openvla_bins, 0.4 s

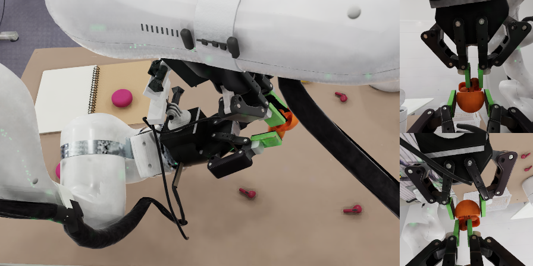R 100 -28 536, 65 57 50, 26 -79 56, 16. L 106 -14 566, 84 -21 -50, -17 78 -60, 49. Camera 694, -8 -62 -78

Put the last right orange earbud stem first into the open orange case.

130 130 130 128 128 128 0 128 128 128 128 128 128 28
